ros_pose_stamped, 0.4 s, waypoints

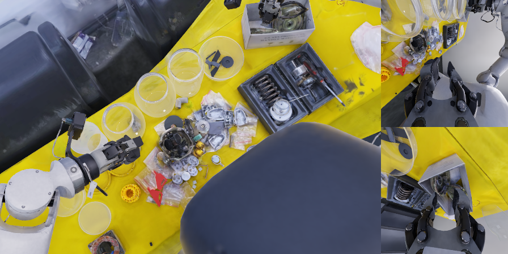R 474 -401 117, -1 -1 -100, 66 -75 0, 38. L 345 91 232, 1 -84 -54, 0 -54 84, 17. Camera 198 37 979, 15 -10 -98, -55 -84 0
right_pose: {position: {x: 0.4737, y: -0.4014, z: 0.1171}, orientation: {x: 0.935, y: 0.354, z: -0.007, w: 0.001}}
right_gripper: {position: 0.0380}
left_pose: {position: {x: 0.3449, y: 0.0914, z: 0.2317}, orientation: {x: 0.878, y: 0.002, z: 0.002, w: 0.479}}
left_gripper: {position: 0.0170}

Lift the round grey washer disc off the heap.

right_pose: {position: {x: 0.4315, y: -0.3573, z: 0.1461}, orientation: {x: 0.877, y: 0.480, z: 0.000, w: -0.009}}
left_pose: {position: {x: 0.3449, y: 0.0913, z: 0.2317}, orientation: {x: 0.878, y: 0.001, z: 0.002, w: 0.479}}
left_gripper: {position: 0.0162}
